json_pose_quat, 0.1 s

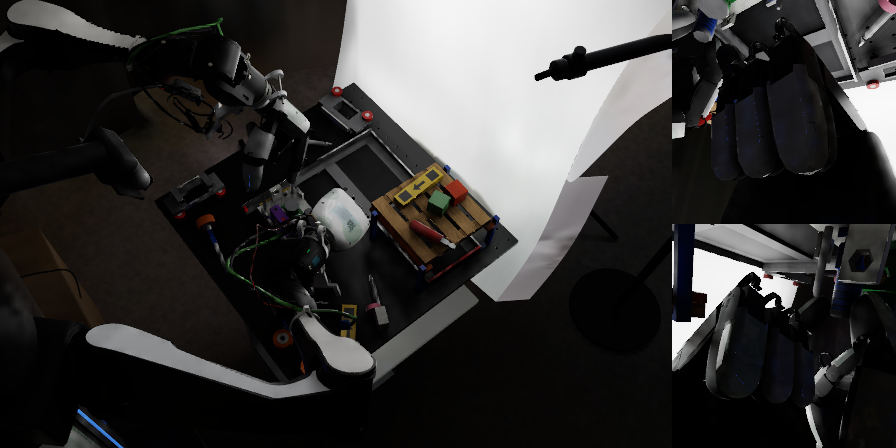R 415 -18 71, 12 89 -44, -99 10 -5, 16, tips 37 92 68, 37 51 73, 23 74 6, 39 72 -7, 54 70 -20. L 380 43 154, -34 -80 -50, 78 6 -63, 86, tips 30 -129 76, 33 -18 81, 19 -74 13, 34 -73 -1, 48 -73 -14. Camera 27 -540 1142, 33 39 -86, 76 -65 0
{"right": {"position": [0.415, -0.018, 0.071], "rotation": [0.409, -0.578, 0.620, 0.338], "gripper": 0.016, "thumb": [0.037, 0.092, 0.068], "index": [0.037, 0.051, 0.073], "middle": [0.023, 0.074, 0.006], "ring": [0.039, 0.072, -0.007], "little": [0.054, 0.070, -0.020]}, "left": {"position": [0.380, 0.043, 0.154], "rotation": [0.088, 0.478, 0.721, -0.493], "gripper": 0.086, "thumb": [0.030, -0.129, 0.076], "index": [0.033, -0.018, 0.081], "middle": [0.019, -0.074, 0.013], "ring": [0.034, -0.073, -0.001], "little": [0.048, -0.073, -0.014]}}

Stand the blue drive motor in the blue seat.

{"right": {"position": [0.415, -0.020, 0.062], "rotation": [0.405, -0.579, 0.623, 0.335], "gripper": 0.000, "index": [0.037, 0.050, 0.073]}, "left": {"rotation": [0.089, 0.478, 0.721, -0.493], "gripper": 0.092, "thumb": [0.031, -0.128, 0.077]}}
